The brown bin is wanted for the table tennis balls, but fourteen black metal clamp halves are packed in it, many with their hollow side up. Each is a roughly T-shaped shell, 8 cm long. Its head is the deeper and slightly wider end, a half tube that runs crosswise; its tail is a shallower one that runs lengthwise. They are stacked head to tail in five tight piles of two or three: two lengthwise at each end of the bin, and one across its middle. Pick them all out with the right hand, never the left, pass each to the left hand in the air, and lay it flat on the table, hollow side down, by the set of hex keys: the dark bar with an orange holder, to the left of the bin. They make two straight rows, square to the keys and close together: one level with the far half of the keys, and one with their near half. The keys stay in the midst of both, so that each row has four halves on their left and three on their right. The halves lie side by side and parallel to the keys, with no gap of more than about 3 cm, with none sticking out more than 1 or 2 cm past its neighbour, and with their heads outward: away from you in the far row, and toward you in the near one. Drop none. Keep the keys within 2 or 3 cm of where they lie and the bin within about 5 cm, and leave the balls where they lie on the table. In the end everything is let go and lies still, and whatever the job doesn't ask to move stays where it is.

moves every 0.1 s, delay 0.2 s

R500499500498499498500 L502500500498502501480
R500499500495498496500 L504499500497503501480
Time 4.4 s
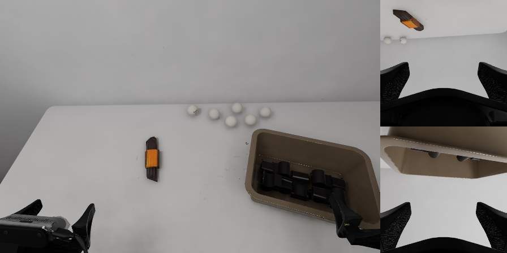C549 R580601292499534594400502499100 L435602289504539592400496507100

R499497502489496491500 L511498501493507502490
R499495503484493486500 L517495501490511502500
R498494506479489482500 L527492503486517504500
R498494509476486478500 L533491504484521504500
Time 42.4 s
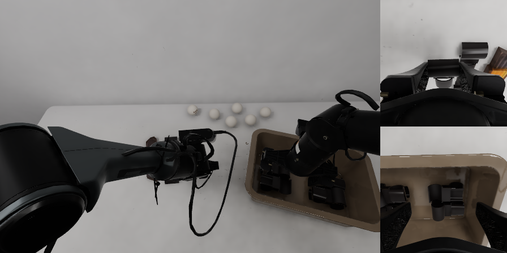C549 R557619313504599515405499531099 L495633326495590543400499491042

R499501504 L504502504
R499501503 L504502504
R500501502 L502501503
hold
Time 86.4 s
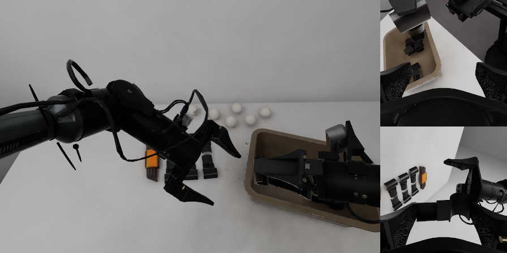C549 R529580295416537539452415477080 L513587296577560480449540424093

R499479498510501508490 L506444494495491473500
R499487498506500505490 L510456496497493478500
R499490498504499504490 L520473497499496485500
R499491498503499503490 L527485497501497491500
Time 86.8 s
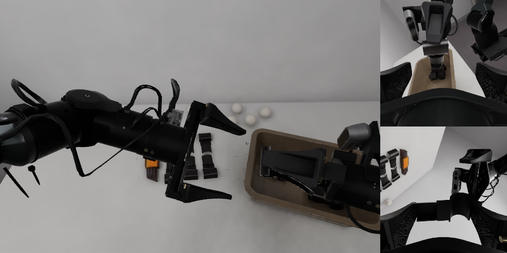C549 R529572295414522546460415466080 L515570292594533487472544415093

R498491498503499503490 L528494497501498495500
R498491498502499503490 L526500500501499497500
R499493498502499502490 L517500502
R499495498 L510497503
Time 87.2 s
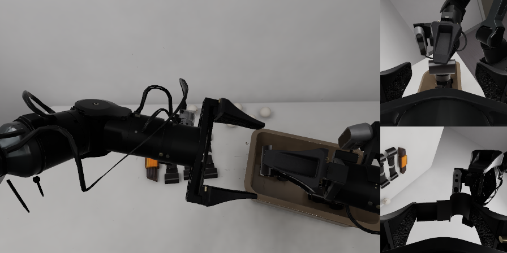C549 R529572295414520546461415465080 L522564290597522490481545413093

R500497500 L505495504
L504495504
L504496503
L504496503
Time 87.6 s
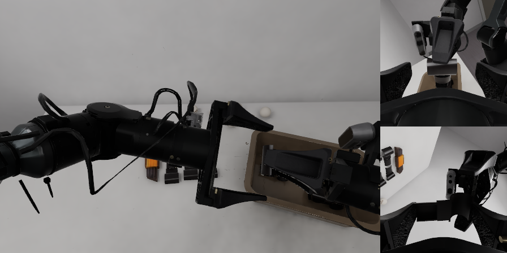C549 R529570294413518546463415463080 L525565290597522490481545413093

L503496502
L501498502
hold
hold
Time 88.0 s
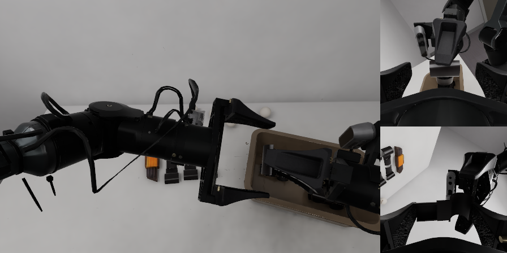C549 R529570294413518546463415463080 L526564291597520491482546413093

hold
hold
hold
L500499500500500500460
L500500500500500500460
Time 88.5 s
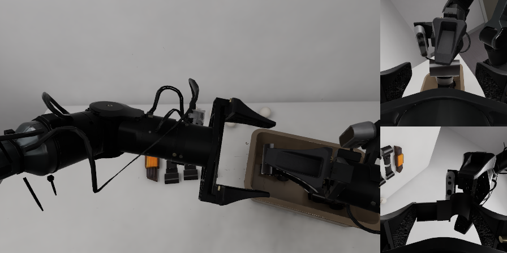C549 R529570294413518546463415463080 L526564291598520491482547413093

L500500500500500500460
L500500500500500500476
L500500499500500500489
L500500500500499500493
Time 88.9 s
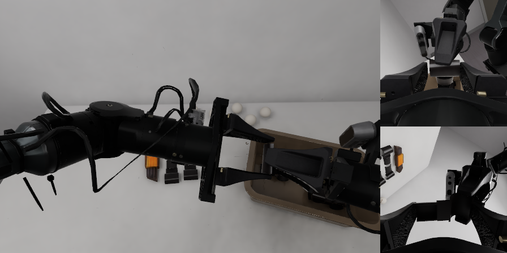C549 R529570294413518546463415463080 L526564291598520491482547413044

L500500500500499500493
L500500500500499500493
R499501499500500500520
R499501499500500500520
R500501500500500500512
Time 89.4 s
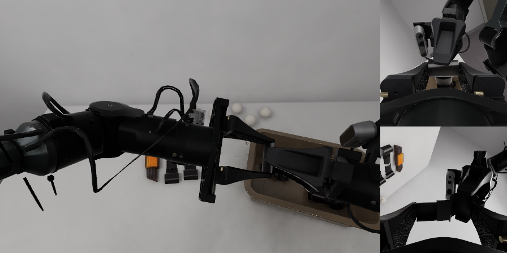C549 R529570294413518546463415463084 L526564291598520491482547413042

L499499498
L499499498
L500498498
R504500499 L493500502
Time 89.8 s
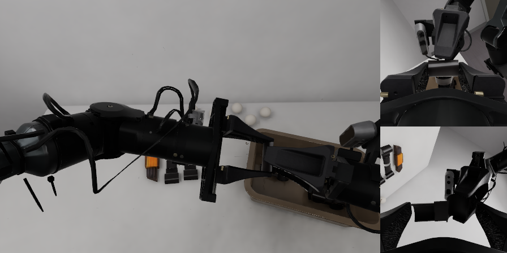C549 R529569294413518546463415462098 L526564291598520492483546413042

R507499499 L487501505
R513505496496501498500 L479522508504502508490
R517511494492500495500 L474542511507503517490
R514526495482498490500 L469562512511505526504
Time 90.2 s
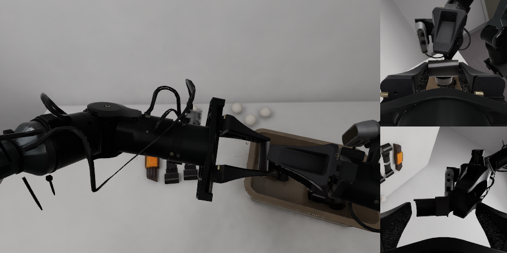C549 R530569295413517547463415463098 L524565292598521492483546413042

R508537496474496485500 L465575513513506532500
R508544499470496481500 L459581517515506535490
R511550502468498479500 L453580520516506536490
R518552507470501476500 L446575522517508536504
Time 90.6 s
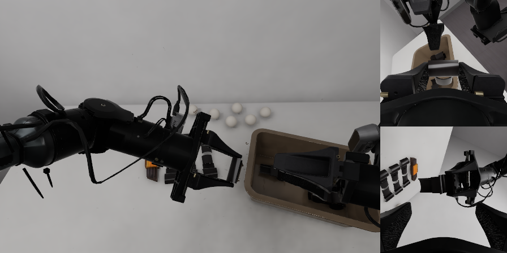C549 R534574293415530542456414473098 L516579295590542491468550420042

R522551509473503473500 L441570524518509535500
R528550514476505471500 L435564527518511535490
R532549517478507469500 L432559529518513535490
R536547525483509466500 L430551531519515534504
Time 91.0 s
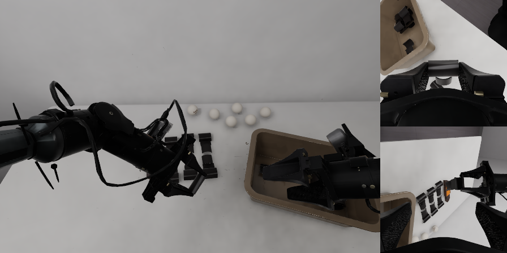C549 R539592294427565521434425504098 L498605301563577496439546436042

R538544531487509465500 L429545532519517534500
R538540543494510463500 L430537535519520532490
R537537551499510463500 L432531536518521532490
R530530556506509467500 L439524535517522528504
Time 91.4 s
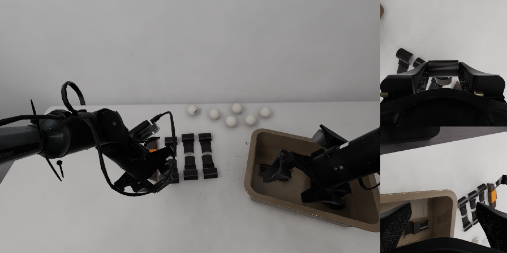C549 R548608300457590507413456522098 L477620310532595505415530458042

R524524558510508471500 L445519533515522526500
R514515547511505480500 L460513526511517519490
R507509537510503486500 L472509520508513513490
R503503522507502493500 L484506512504507507504
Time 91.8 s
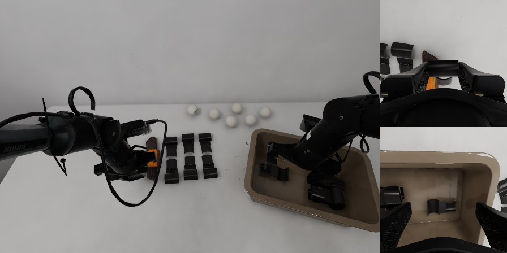C549 R557618316492599510405490529098 L459627320505598517402508484042

R502501514505501497500 L491504507502503504500
R501500509503501499500 L495503505501501502490
R500499508 L496503504
R500499507 L496503504501500501504
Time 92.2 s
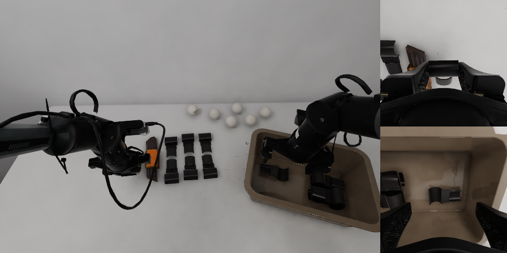C549 R559620321501599515405496530098 L454628323500598521400501492042

R501499506 L496503504
R501500505 L497502504501500501490
R500500504 L498501503
R500500503 L499501502501500500504
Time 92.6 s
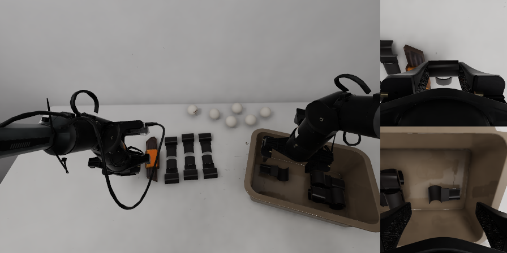C549 R559620322501599516405496530098 L454629323499598522400500493042

hold
L500500500500500500490
hold
L500500499500500500504
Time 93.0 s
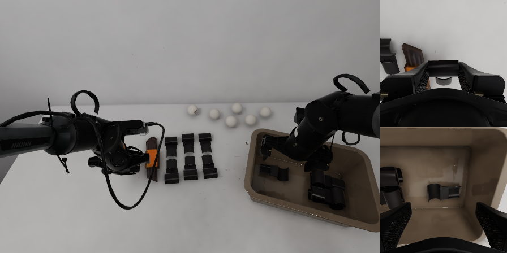C549 R559620323501598517405496530098 L453629324499597523400500493042

R500507502500500500492 L500507499500500500507
R500515504500501499492 L500513500
R501534507 L500522499
R502550508499501498500 L501527498
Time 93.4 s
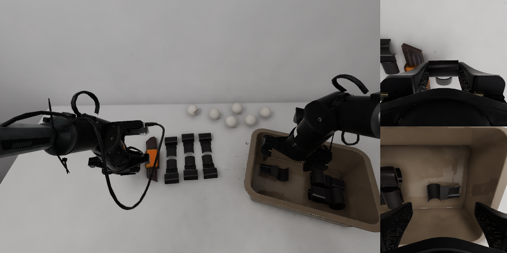C549 R559621324501598517405496530093 L453630324499597523400500493042

R503552506 L501527496
R503547504 L502525494
R502532503 L502522494
R502523501 L502520493
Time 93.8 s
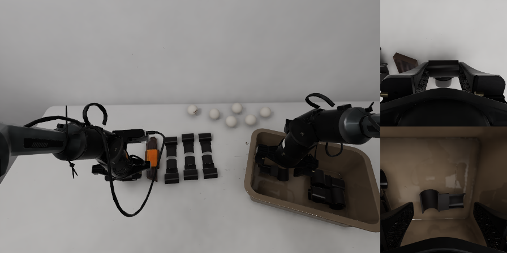C549 R559635327503599517405498530091 L453638323498597523400500492042

R501513499 L501514494
R501506498 L501509495
R501503497 L501507495
R501502497 L501507495
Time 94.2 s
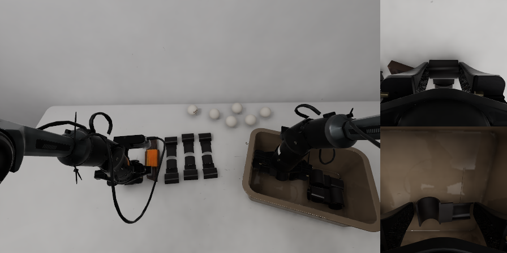C549 R559642328504598517405498530091 L453642323499597524400501492042

R501502497 L501507495
R501502497 L501507495
R501502497 L501507495
R501502497 L501507495
R501501498 L501507495
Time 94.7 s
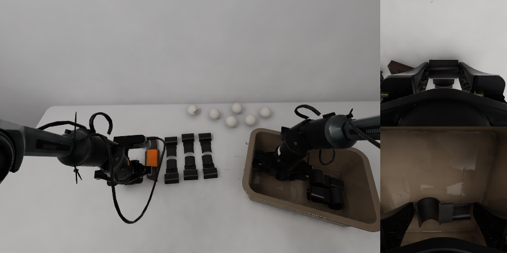C549 R559643328503598517405498530091 L453642323499597524400501492042

L501507495
L501507495
R501500499500500500479 L501507495498500500514
R501500499500500500479 L501507495498500501508
R500500499500500500491 L501505495
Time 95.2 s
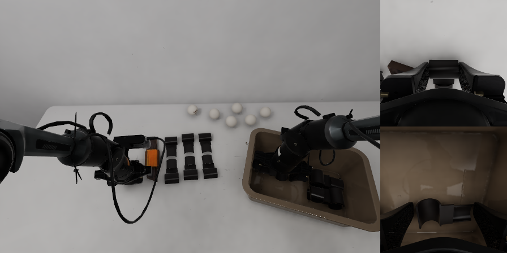C549 R559643328503598517405498530091 L453642323499597524400501492042

R500500499500500500492 L501501497
R500500499500500500492 L502501498
R500500499500500500492 L501501498
L501500498
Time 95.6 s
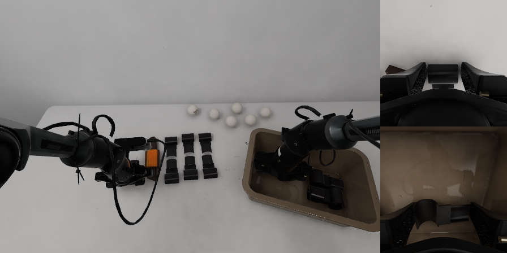C549 R559643328503598517405498530079 L453644322498597523400500492050

R500496499 L501498498
R500492498 L501496497
R500477496 L501486495
R498463496 L500475494
R496446489499500502490 L509465487496493495500
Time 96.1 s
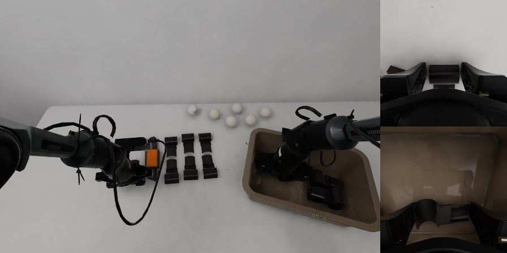C549 R559642327503598517405498531079 L453644322498597523400500492050

R494434484499499503490 L518461480493487490500
R483439468496495513490 L532467477489481483540
R473448454494493523490 L542473478486477479540
R463458448495490531490 L551475479484477476529
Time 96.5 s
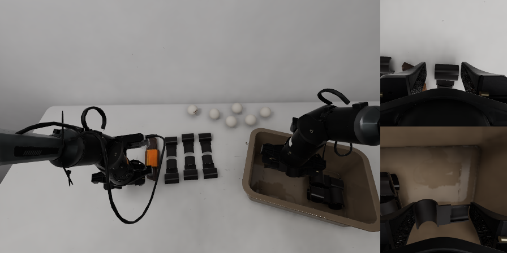C549 R559626322501599516405496532079 L456635316501599517402504483057

R458463449498489535490 L556472480484478475509
R456460459504489536490 L561466482484480473500
R456456467509490536490 L563461483483480472500
R459451477515491535490 L565454485483482470500
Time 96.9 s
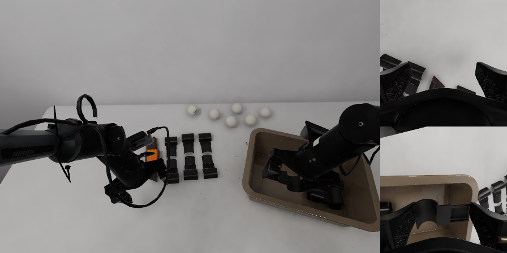C549 R548613305468594509409467525079 L471629308523597502413521456093

R462448483519493534490 L566448486483484469500
R468445488523495532490 L564440488484487468500
R473442492526497531490 L562435490484488467500
R480441496529499528490 L557429492485491467500
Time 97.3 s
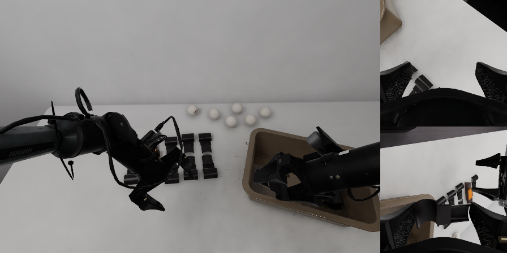C549 R536599297435574519427433512079 L491618303551585491433534434093

R485439498531501527490 L554425493486492466500
R492443500530503523490 L548421495487494466500
R497447501528504520490 L543418496488495466500
R499459501522504514490 L535425497490497470500
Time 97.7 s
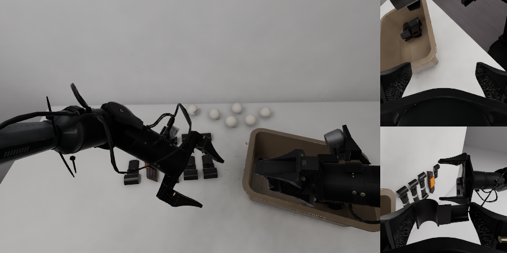C549 R531583295418543537450414491079 L509599300578561486455539420093

R500468500517503510490 L528432497493498474500
R500478500511501506490 L525447496496499479500
R499485500508499503490 L525457496498500483500
R498488499506498502490 L528470495499500488500
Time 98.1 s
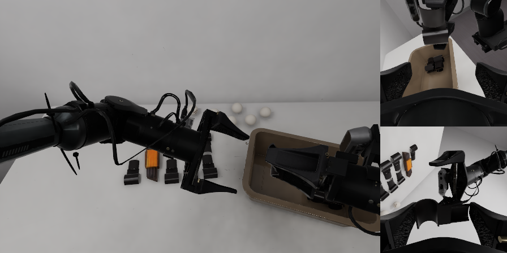C549 R531574295416524548461411476079 L520582300592537485470538413093

R497489498505498502490 L530481495501501492500
R498489499504498502490 L527490497501500495500
R498489499504498502490 L523494500502500496500
R498490499504498501490 L514493502502500497500
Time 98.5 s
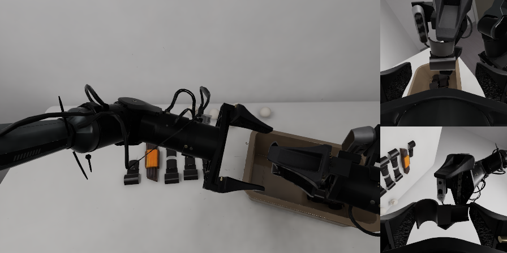C549 R531573296416521550462411474079 L530575297595525484475538411093

R498492500503499501490 L507491503503500497500
R499494500 L503489503503500497500
R500496500 L502489502502500497500
L501489502502500496500
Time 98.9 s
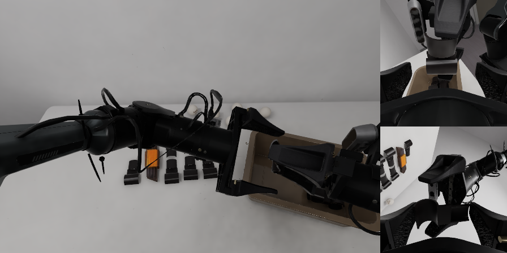C549 R531571296415518549464411471079 L534576297595525484475538411093

L501489502502500496500
L501490501502500497500
L500492500
L500495500
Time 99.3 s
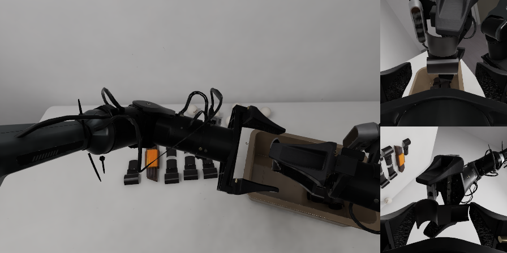C549 R531570296415518549464412470079 L534575297596524485476539411093

L499496499
L499497499
L499498499
L500498499
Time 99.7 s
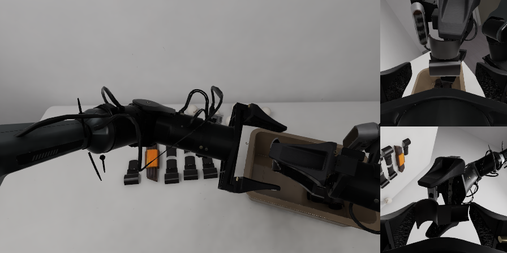C549 R531570296415518549464412470079 L535574297596523485476540411093

hold
hold
hold
hold
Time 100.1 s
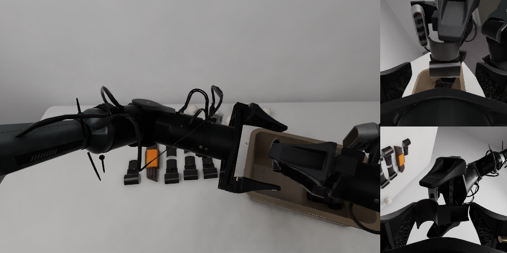C549 R531570295415518549464411470079 L535573297596523484476540412093

hold
L500500500500500500460
L500500500500500500460
L500500500500500500460
L500500500500500500476
L500500500500500500489
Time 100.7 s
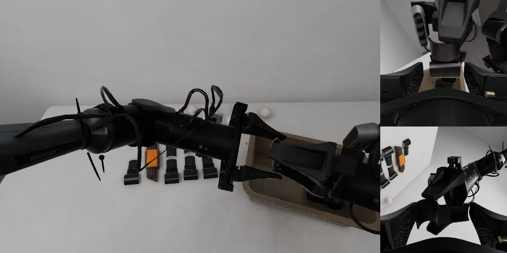C549 R531570295415518549464411470079 L535573297596523484476540412052

L500500501500500500493
L500500501500500500493
L500500500500500500493
R499501500500500500521
R499501500500500500521
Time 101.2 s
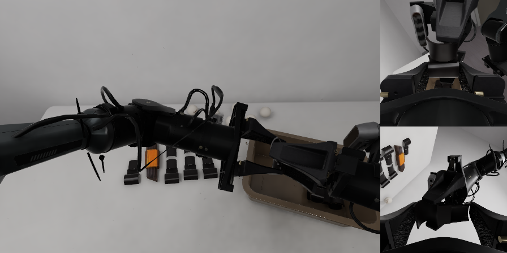C549 R531570296415518550464412470079 L535573297596523484476540412042

R500501500500500500513
hold
hold
hold
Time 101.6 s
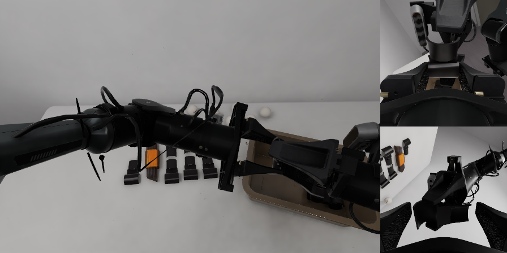C549 R531570296415518549464412470098 L535573297596523484476540412042

R503500500 L494502504
R506500500500501499500 L487503508
R513502497499502498500 L479522514504500508490
R519505494497502497500 L474541518508501516490
R517524494487500491500 L468561523513503524504
R512541493478498486500 L464574529516503530500
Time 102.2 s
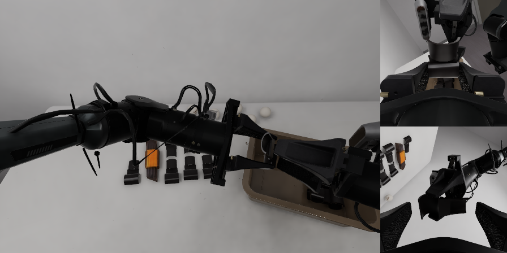C549 R534569296416518551463412470098 L531575300596526485475542413042

R513551494474498482500 L458576534519503532490
R517555497472500480500 L453573536520504532490
R523555498473502477500 L448567539521505531504
R528554499474503476500 L444562541521506531500
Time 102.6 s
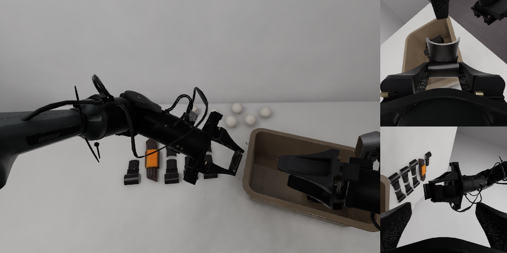C549 R538580293419539544451414487098 L519596308583555489458547422042

R535552500476504474500 L440557543521507531490
R540550501478505472500 L437552544521507531490
R546546503481505470500 L434546546521509530504
R550543506484506469500 L433541548522510530500
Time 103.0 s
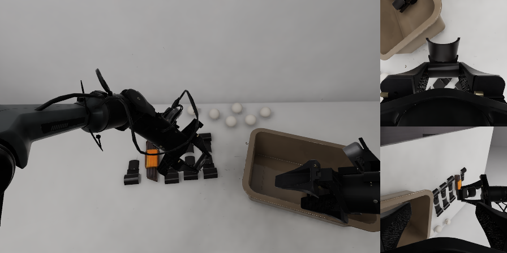C549 R545595292431566531433426508098 L504612319563578497440546435042

R555538511488506468500 L431535552522512530490
R558534515490506467500 L430530553522514530490
R560527523494505466500 L430524555522517530504
R561522529498504465500 L430520555523519531500
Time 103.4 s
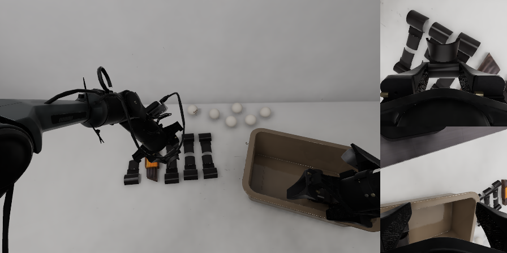C549 R561611292461591514412459526098 L481626335532594513417534455042

R555516533502503468500 L438514552521519528490
R547511534505502472500 L445509549519519526490
R533505529506501480500 L461505538514516519504
R522502524505500487500 L474502528511512513500
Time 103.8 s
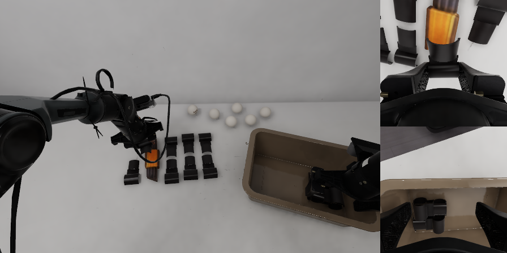C549 R579619299497600509405494530098 L459632351506595531403513478042

R512500516504500493500 L486501516507507507490
R506500511503500496500 L494501510504504504490
R503500508503500498500 L497502506502502502504
R502500507 L498503505
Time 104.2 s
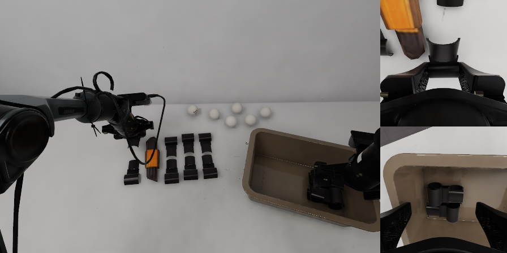C549 R586620304511599512405507529098 L451633358498592540400501490042

R502500507 L499503504502502501490
R502500506 L499503504
R501500505 L499502504501501501504
R501500503 L499501502
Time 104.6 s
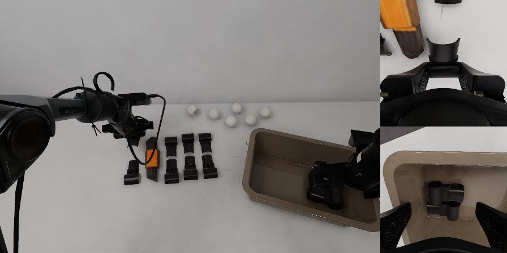C549 R586620305511599513405507529098 L451633359497592540400501491042

R500500502 L499501501500500500490
hold
L500499500501500500504
L500500500
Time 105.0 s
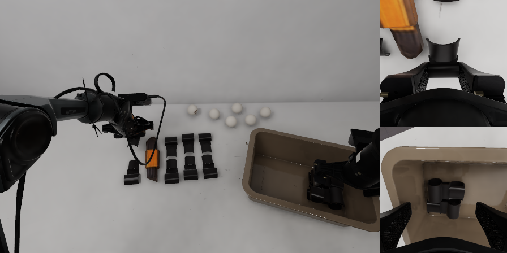C549 R586620306512598514405508530098 L451634360497591541400500492042

L500500500500500500490
hold
L500500498499500500504
hold
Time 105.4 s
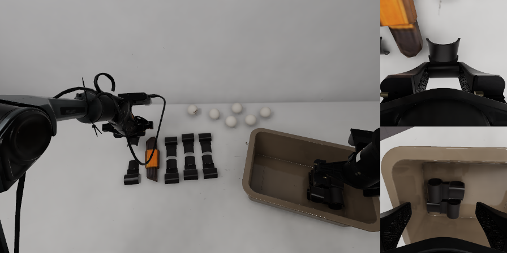C549 R586620306512598514405508530098 L451633360497591542400500493042

R500505501499500499500 L500504499500500500506
R500511502 L500508499
R500525503499499498500 L500516499
R501537503499499497500 L500523500
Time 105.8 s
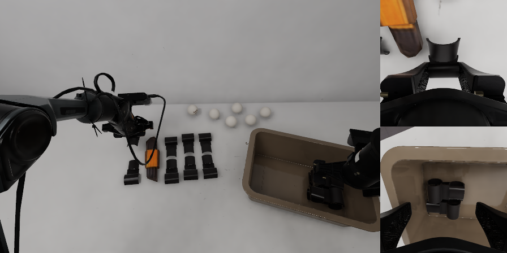C549 R586621306513598514405508530098 L451634360497591542400500493042

R502538501 L500523499
R504533501 L501520498
R503523500 L502514498
R503517499 L502511497
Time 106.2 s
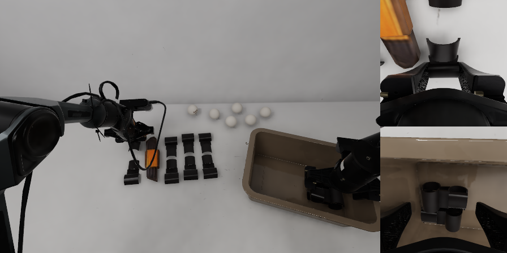C549 R587631308515598513405511528098 L450640360497591541400500493042

R502510497 L502507498
R502506496 L502505498
R502503495 L502505497
R502503494 L502505497
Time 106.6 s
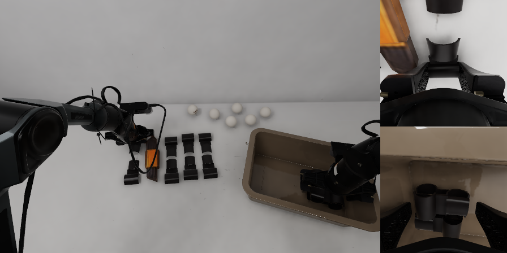C549 R586636309515598514404511527098 L450642360497591542400500492042

R502502494 L501505497
R503502494 L501505497
R502502495 L501505497
R502501497 L501505497
